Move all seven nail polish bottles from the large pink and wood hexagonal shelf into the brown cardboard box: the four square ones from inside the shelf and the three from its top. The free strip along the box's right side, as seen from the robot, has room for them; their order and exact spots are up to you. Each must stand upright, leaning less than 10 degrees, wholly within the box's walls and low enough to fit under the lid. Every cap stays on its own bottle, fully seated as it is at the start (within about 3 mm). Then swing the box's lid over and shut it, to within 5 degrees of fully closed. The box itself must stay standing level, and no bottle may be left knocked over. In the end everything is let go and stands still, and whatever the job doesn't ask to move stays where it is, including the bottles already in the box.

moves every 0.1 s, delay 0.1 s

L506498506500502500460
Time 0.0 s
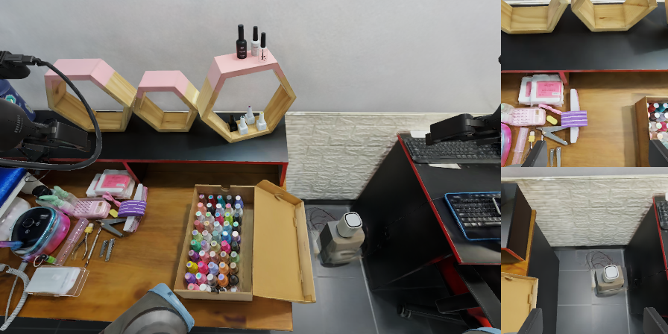C554 R594586329500587549600501499087 L413590329501589546600500499087

L512495513500504500460
L526490528501508500460
L535486537501511500462
L546483548501515499477
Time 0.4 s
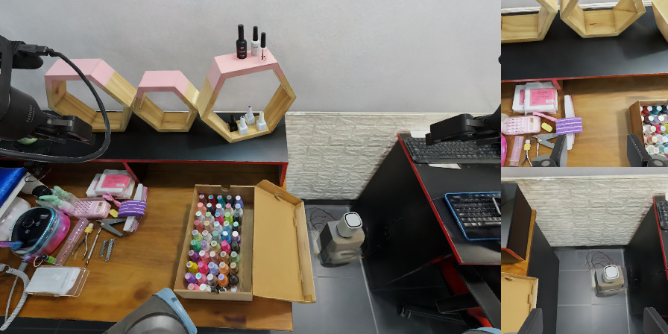C554 R594586329500587549600501499087 L419588336504589546600500493050

L549481551501516499488
L552480555502517499500
L553480555502517500500
L553480555502517500500
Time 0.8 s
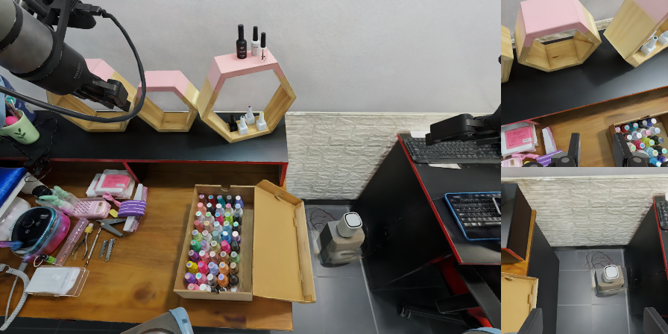C554 R594586329500587549600501499087 L436581354514588546596499473032

L553480555501517499500
L552480554501517499500
L552480555501518499500
L553481554502517500500
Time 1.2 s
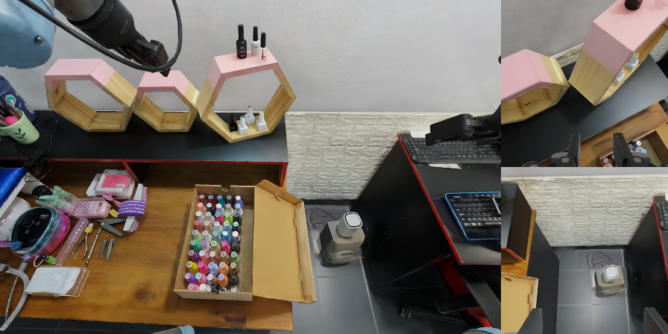C554 R594586329500587549600501499087 L455574374525587543588499453032

L553481555502517499500
L553481554502517499500
L552480554501517499500
L549484549501516500500
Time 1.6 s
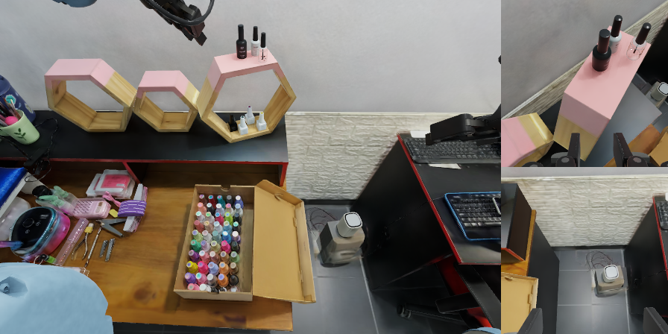C554 R594586329500587549600501499087 L474567394534585539576499435032

L545487544501514500500
L533494530501510499500
L524497520500507499500
L511501508500503500500
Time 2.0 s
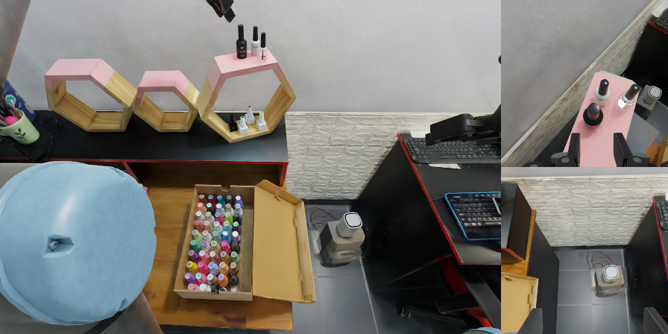C554 R594586329500587549600501499087 L488562409541585534564500424032

L505500504
hold
hold
hold
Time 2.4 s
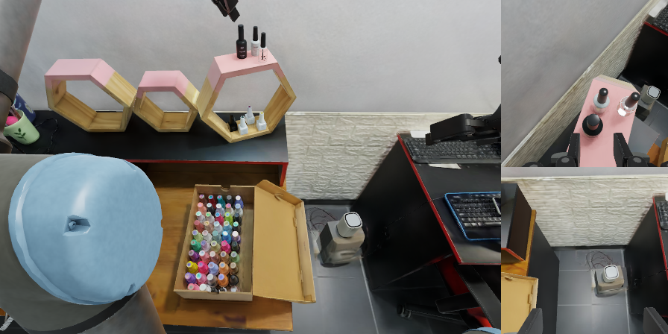C554 R594586329500587549600501499087 L490563410541585533563500422032

L504507503
L507515506
L511525510
L513530512
L511526511
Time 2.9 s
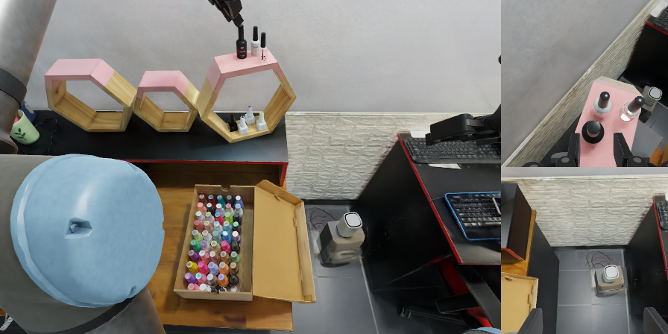C554 R594586329500587549600501499087 L493568412541585534563500422032

L508519507
L503510504499500500467
L502507502499500500467
L501503502499500500468
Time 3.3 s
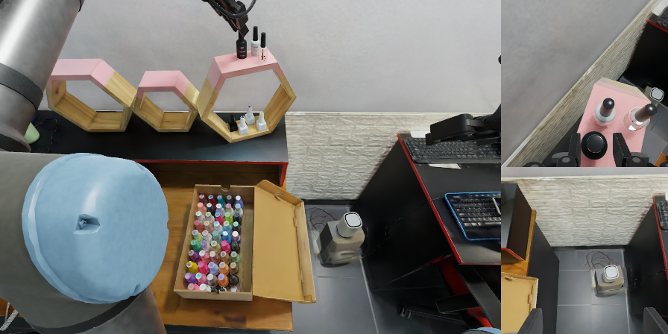C554 R594586329500587549600501499087 L495573414541585533563500422024

L500502501500500500483
L500502501500500500485
L500502500500500500485
L500502500500500500485
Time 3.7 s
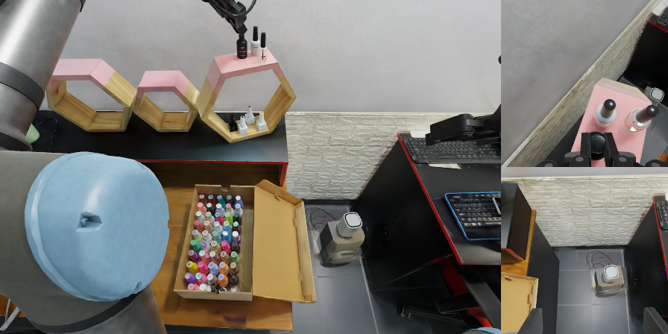C554 R594586329500587549600501499087 L495574415541585533563500422015

hold
hold
hold
hold
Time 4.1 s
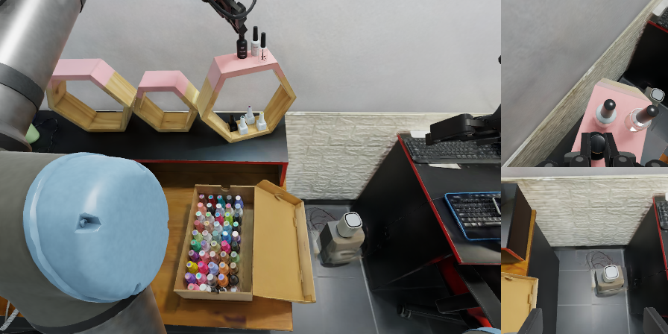C554 R594586329500587549600501499087 L495574415541585534563500422015

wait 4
L496494497
L492486494
L490480482499501500490
L491478472500502500490
L496491453500505500490
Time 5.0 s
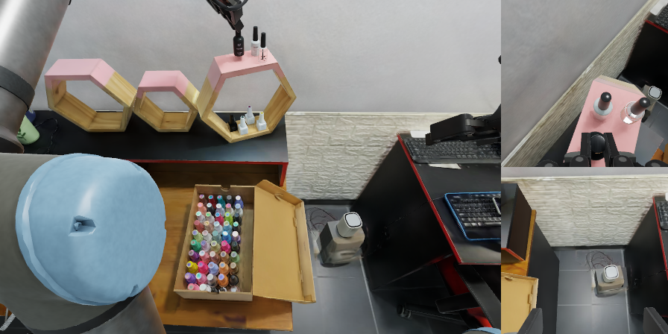C554 R594586329500587549600501499087 L493570411541585532562499422015

L500503440501507500490
L504517430501509500490
L504523429501510500490
L504537433500511500490
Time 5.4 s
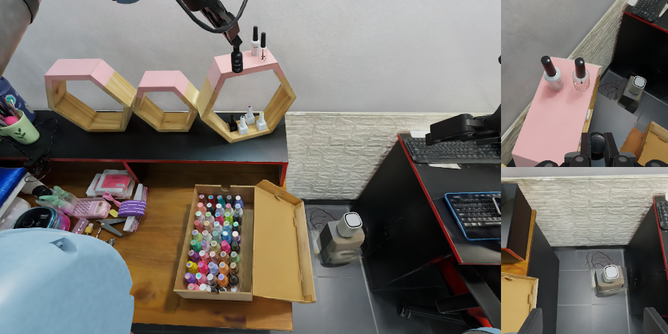C554 R594586329500587549600501499087 L493572390544585529555500417015

L504544437500511500490
L503555446500510500490
L503559452501509500490
L502566461500509499490
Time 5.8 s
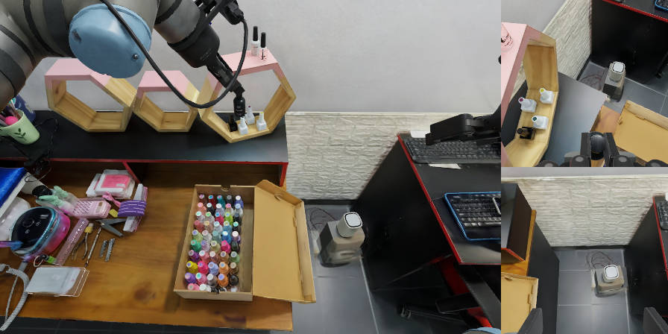C554 R594586329500587549600501499087 L495589367547585522544499410015

L502568465500509499490
L502571468500509500490
L502571467501509500490
L502571469501509500490
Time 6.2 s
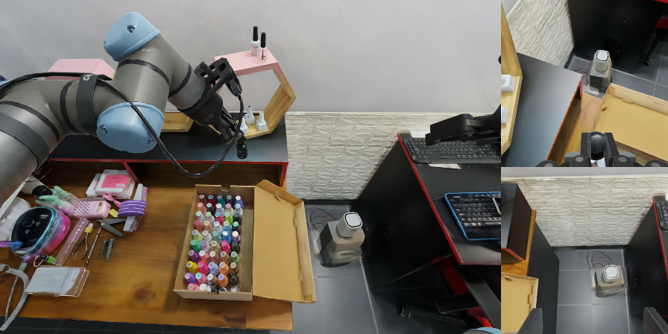C554 R594586329500587549600501499087 L496614354550585517533499406015

L502571471500509500490
L501566479500508500490
L501562486500508500490
L500545494500506500490
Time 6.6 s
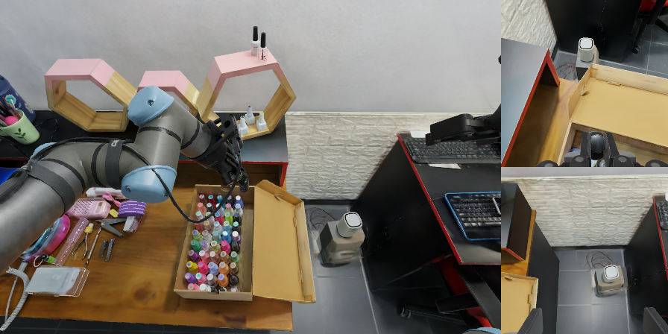C554 R594586329500587549600501499087 L497639345552585512523500403014

L500532498500504500490
L500514500
L500506500
hold
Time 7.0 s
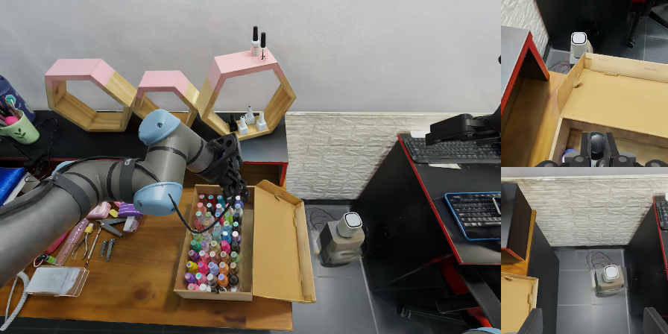C554 R594586329500587549600501499087 L497650344552585509518500402014

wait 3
L501507501
L502514500
L504530500
L505539499
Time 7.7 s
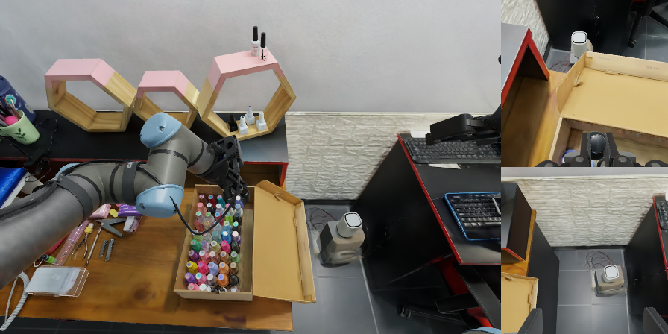C554 R594586329500587549600501499087 L497653344552585510518500402014

L505544500
L505542499
L503538499
L502536499
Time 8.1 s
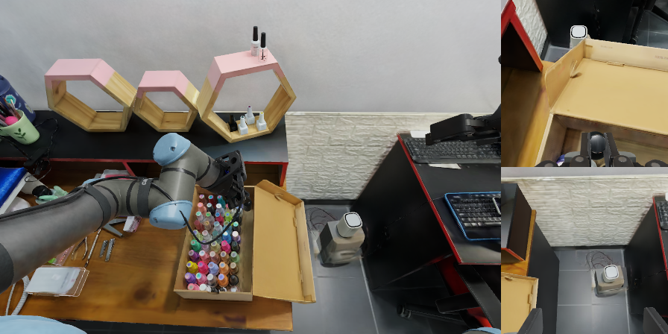C554 R594586329500587549600501499087 L499668344552585510518500402014

L500530500
L500528500
L500519499
L500514499
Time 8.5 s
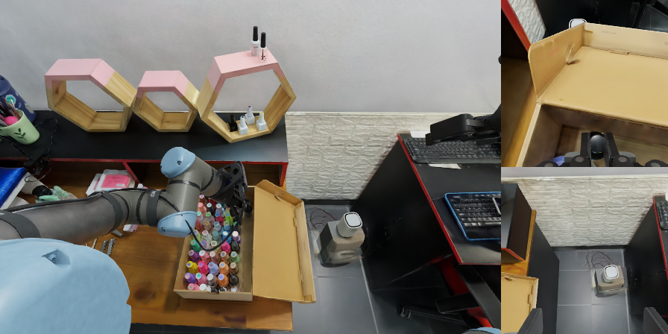C554 R594586329500587549600501499087 L499678344552585509518500402014

L500507499500500500514
L500505500500500500510
L500502500500500500510
hold
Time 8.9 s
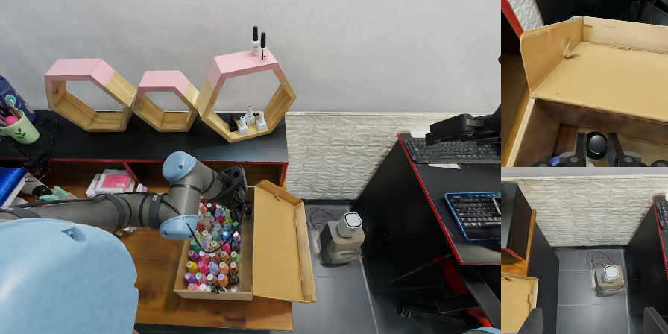C554 R594586329500587549600501499087 L499681344552585510518500402024

hold
hold
hold
L499491500
L497481500
